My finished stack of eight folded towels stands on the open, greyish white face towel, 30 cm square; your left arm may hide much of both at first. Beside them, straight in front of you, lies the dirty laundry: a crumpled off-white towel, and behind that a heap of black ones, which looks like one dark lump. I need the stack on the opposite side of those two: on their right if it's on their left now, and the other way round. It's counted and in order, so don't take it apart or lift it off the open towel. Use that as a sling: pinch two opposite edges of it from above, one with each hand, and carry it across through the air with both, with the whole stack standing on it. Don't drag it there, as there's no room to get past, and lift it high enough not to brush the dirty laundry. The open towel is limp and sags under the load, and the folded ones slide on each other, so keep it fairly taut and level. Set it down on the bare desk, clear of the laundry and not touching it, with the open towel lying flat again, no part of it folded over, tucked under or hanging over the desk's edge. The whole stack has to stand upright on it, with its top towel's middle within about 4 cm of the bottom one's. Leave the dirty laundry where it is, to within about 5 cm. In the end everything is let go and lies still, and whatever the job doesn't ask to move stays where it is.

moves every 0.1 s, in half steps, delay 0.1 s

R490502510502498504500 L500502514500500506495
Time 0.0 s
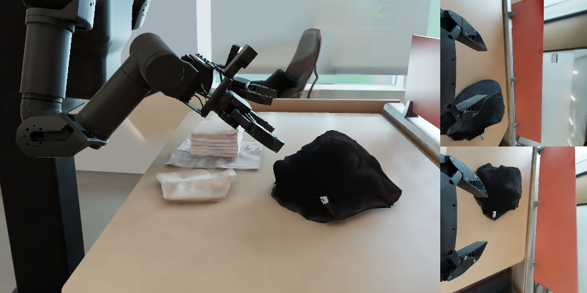C517 R535569479580560508508502400108e417559463 L547565586594525477477499403109e405558616

R477504521502496508500 L497506526500500510495
R467502535504494510489 L499502546502500514489e523492545
R461504547506494512489e512494484 L496506558503502520490e533492555
R459508545504494516483 L498502568505500522485
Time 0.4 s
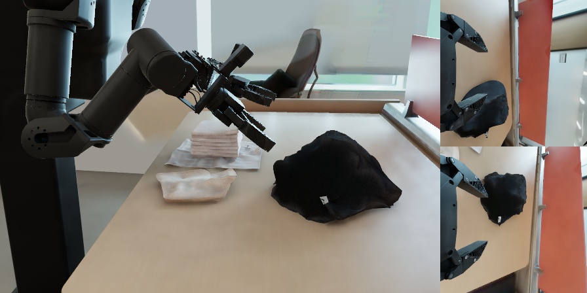C517 R528570487574566513512505401101e419560464 L545568593590537476476496403101e408558620

R457514545504494518488 L498500566501500522489
R463512549504494516487 L498500566501500520485
R463516555504494516491e509486466 L498502568503500520489e545488541
R464516559504494518487e507480446 L496504566503500520485e545486545
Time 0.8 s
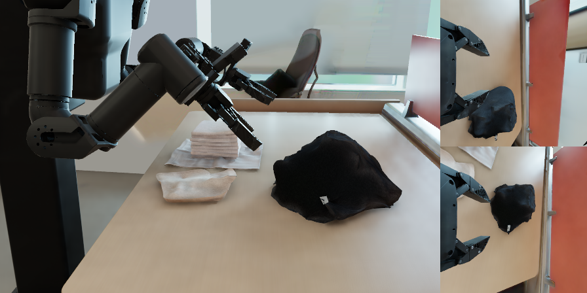C517 R520572497566574517515510402085e422558461 L544571605581552475475492403086e417557627

R459520555502494518491 L496506570503498520489
R462520561504494518487 L492508564501500522485
R464518563504496518491e523484473 L492508564501500522489
R468518561502496516487e529482469 L492508564503500522485
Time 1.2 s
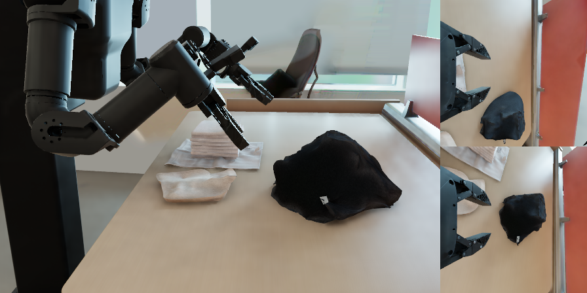C517 R513575507556580520515514402072e425556456 L541573616573564476476490403074e425553635

R468518559500496516490 L490510562501500522489e534458561
R470518563502498518486 L488510562501500522485e522440579
R472520563502498518490e555466463 L484516570503498524489
R476520561500498516487 L482518566503498524485
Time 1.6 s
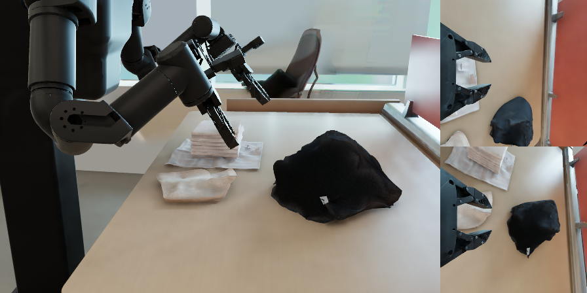C517 R506580522544587522513518403055e433551450 L538576629559577476478487403057e431543648

R476520561502498516491 L480518561503500524489
R478520563502500516487 L478522559503500524485
R482522562502500516490e562476508 L475522555501500524489
R484520564502500516487 L471524551501502524485
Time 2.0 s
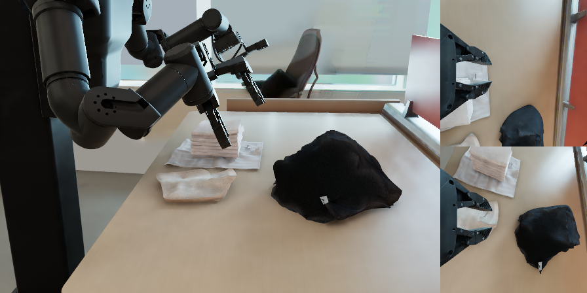C517 R502584534533591524510522403041e444547450 L533580641545586477480484403042e435530659

R486520564502502516491 L471524551501502524489e511426540
R486520570504504516492e549492537 L467528549503500524491e511424538
R488522566502504516500e547492539 L461532549503500526495
R490522566502504516500 L455534539501500526500
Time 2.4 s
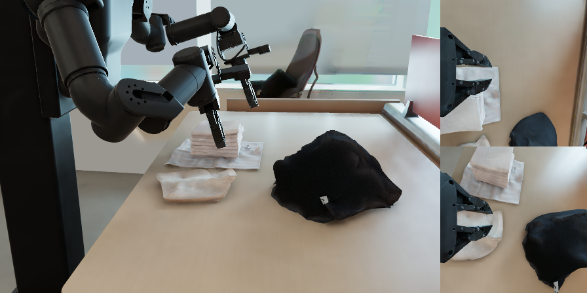C517 R499588546524594525505524403031e453546456 L528585649531592477482482403033e437518666

R490520568504506516500 L457530539503500524500
R490522568504506516500 L453532531503502524500e518446514
R492522562504506516500e537486541 L455530525503502522500e518450510
R495514540502504510500e540476515 L469520519502500514500
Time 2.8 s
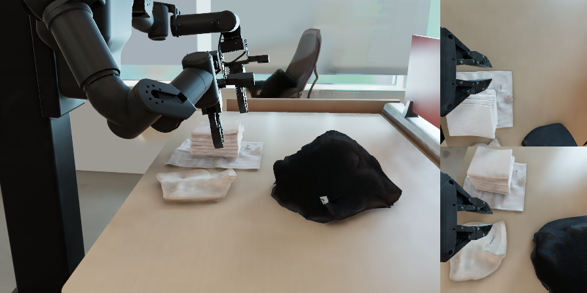C517 R497593561511596527496528404030e458546467 L517592657513597479485481403032e441509668

R503510528500504506500 L476514509500500512500
R499510534502504508500 L476514507502500512500
R497510532502504508500e526484519 L478514503502500510500e512486500
R497508526502504506500e530476509 L482512502500500508500e510482502
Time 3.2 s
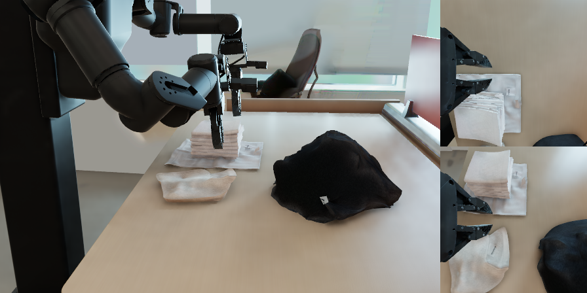C517 R497595566508596527492528404030e463544470 L512595658506598479486480403032e443506669

R504506516 L486508510502500508500
R502504514500500502500 L490506504
R500504516502502504500e524478505 L492506498500500504500e506490500
R500504516e528472503 L488508500500500506500
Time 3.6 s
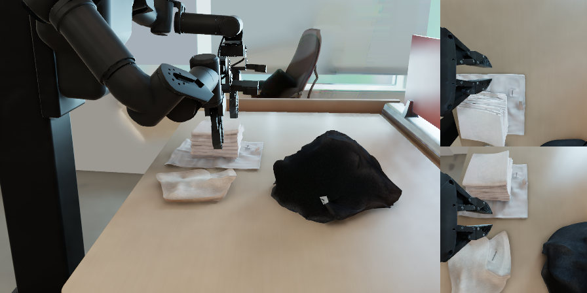C517 R496596570505596528490529405030e467541472 L510596658501598479487479403032e444505669

R504504510498502502500 L490506504
R502506512 L490506502500500504500
R500502510e520478503 L492504502
Re518478496
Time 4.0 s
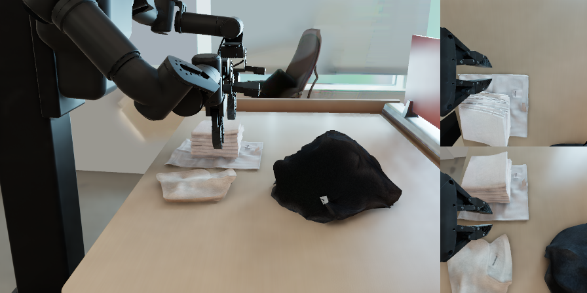C517 R496597573504596528488529405030e470538473 L507598659498598479487479403032e445504669

R504500496 Le504490500
Le504490500
L500498504
hold
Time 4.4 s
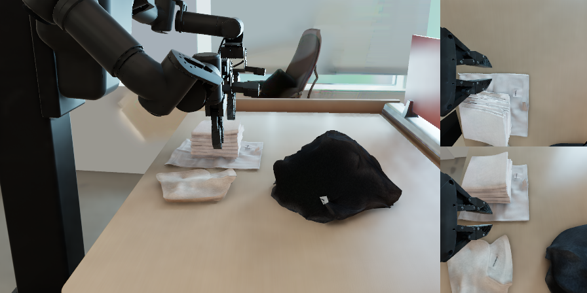C517 R496597573504596528488528405030e472536473 L508598659498598479487479403032e445503669

hold
hold
hold
hold
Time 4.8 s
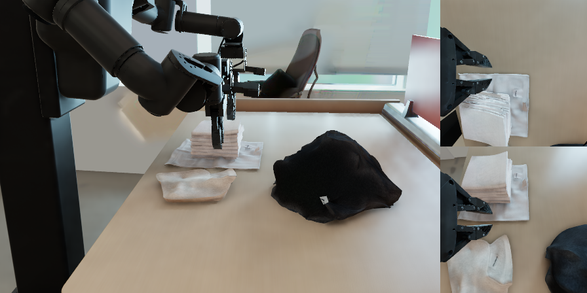C517 R496597573504596528488528405030e472536473 L507598658498598479488479403032e445503669

hold
hold
R496510506498500502500 L494512496
R490522514496500502500 L488522490502502500500
